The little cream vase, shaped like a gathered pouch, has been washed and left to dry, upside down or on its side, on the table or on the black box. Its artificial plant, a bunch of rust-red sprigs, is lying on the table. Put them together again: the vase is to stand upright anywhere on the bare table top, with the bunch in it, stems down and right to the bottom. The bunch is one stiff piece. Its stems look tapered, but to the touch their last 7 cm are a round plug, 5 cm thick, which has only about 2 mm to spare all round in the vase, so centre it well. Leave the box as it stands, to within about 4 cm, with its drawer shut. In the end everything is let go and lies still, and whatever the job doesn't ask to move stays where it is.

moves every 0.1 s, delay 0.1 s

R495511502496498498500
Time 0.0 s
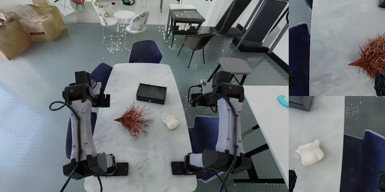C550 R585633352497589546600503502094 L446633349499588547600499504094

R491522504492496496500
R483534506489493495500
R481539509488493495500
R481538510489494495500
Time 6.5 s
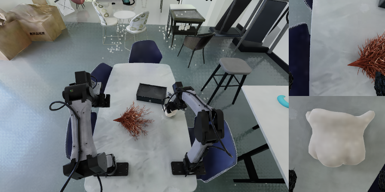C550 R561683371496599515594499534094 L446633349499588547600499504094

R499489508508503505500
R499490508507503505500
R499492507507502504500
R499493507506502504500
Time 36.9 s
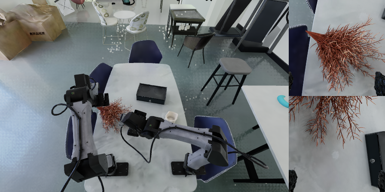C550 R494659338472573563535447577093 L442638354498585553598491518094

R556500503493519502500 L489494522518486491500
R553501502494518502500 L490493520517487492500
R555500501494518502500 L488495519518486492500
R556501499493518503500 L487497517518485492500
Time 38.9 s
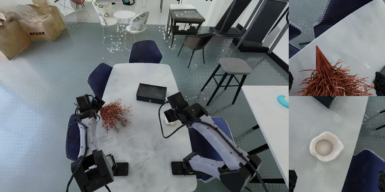C550 R559650348513580558591467525093 L427661365485564575559445559094

R533492482497515508500 L488500508510489496500
R534492481496516508500 L487500509510488496500
R529494481496513508500 L488499508509490497500
R530493480497514508500 L489504506507490496500
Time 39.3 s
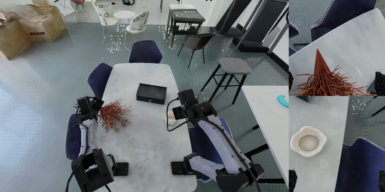C550 R571647347520581555595471508093 L426664367482561577550438560094

R531492478497515509500 L490507506506491496500
R524494480498512508500 L490507505505492497500
R525492479498513508500 L493513502502494498500
R526493477498514509500 L494516499499496499500
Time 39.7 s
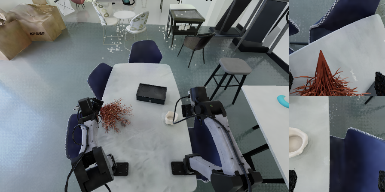C550 R581645345524583551597476493093 L425667367481560578544434561094

R521494480498511508500 L495513499499497500500
R521494479498511508500 L495508500500497500500
R523494479497512509500 L494502501501497501500
R517496481497509508500 L494500502502497501500
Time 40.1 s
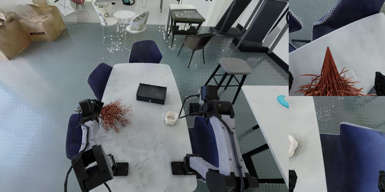C550 R592641342529584547595482475093 L425670366481562576543435563094

R518497482497510508500 L494500502502497501500
R519499481496510509500 L494500502502497501500
R528496479497514510500 L494501502502497502500
R531494478498515510500 L494501501501497502500
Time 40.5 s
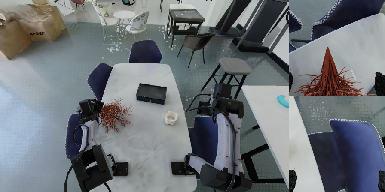C550 R604638338533585541590485458093 L425670367481562576542435563094

R527496477499513511500 L494501501501497502500
R526497478499513511500 L495500502501498501500
R512500484499507510500 L495500502
R510500486500506509500 L495500502
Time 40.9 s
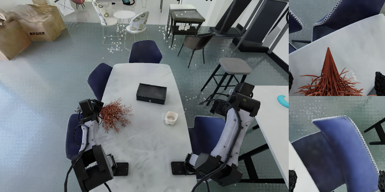C550 R618635333536587534580490441093 L425670366481562576542435563094

R509501485501506509500 L495500502
R513499484501508508500 L495499502502498501500
R506501488501505507500 L495499502502498501500
R502502491501503506500 L495499502502498501500
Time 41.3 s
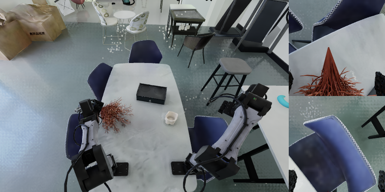C550 R625634329537587531574492433093 L425670366481562576542435563094

R500502491501502506500 L495500502
R501501491501503505500 L495499502502498501500
R500501493500502505500 L495500501
R498502494500502505500 L496501501
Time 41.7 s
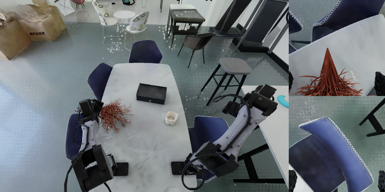C550 R629633327538588529571493430093 L425670367480561577542435563094

R497502494501501505500 L496501500
R497502492501502505500 L496501500
R497502493501502505500 L496501500
R496502495501501505500 L496501501
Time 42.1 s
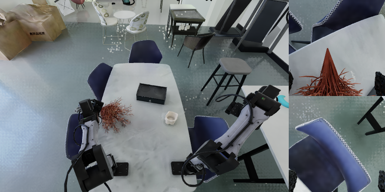C550 R632633326539588528568493427093 L425670367480561577542435563094

R493503497501500505500 L496501501
R490503497501499505500 L496501501
R489502498501499505500 L496501500
R489502498501499505500 L496501500
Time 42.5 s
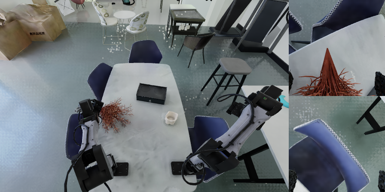C550 R633633326539588527567493426093 L425670367480561577542435563094

R489502498501499505500 L496501500
R489503497501499505500 L496500500
R489504497501499505500 L497500500
R491503498501499504500 L497500500
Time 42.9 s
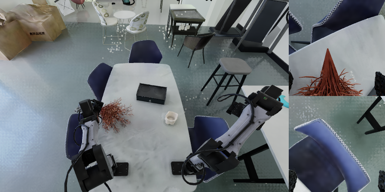C550 R632633325538588528567494426093 L425670367480561577542435563094

R492502498501499504500 L497500500
R492502498501499503500 L497501500
R492502498501499503500 L497500500
R492502498501499503500 L497500500
R492502498501499503500 L497500500
R492502498501499503500 L497500500
R492502498501499503500 L497500500
R492502498501499503500 L497501500
R493502498 L498501500
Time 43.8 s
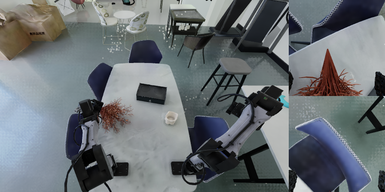C550 R632633326537589528568495427093 L424670367479560577542435563094

R494501498
R496501498
R497500498
R498500498
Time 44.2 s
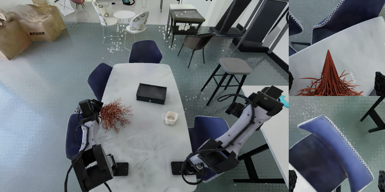C550 R631634325535589529568497427093 L424670367479560577542435563094

R498500498
R498500498
R498500498
R498500498
R498500498
R499501499
R499501499
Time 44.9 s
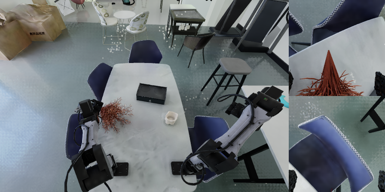C550 R630633325536589529568497427093 L424670367479560577542435563094

hold
hold
L500507506500502496500
L499515512501503491500
L499517517502501492500
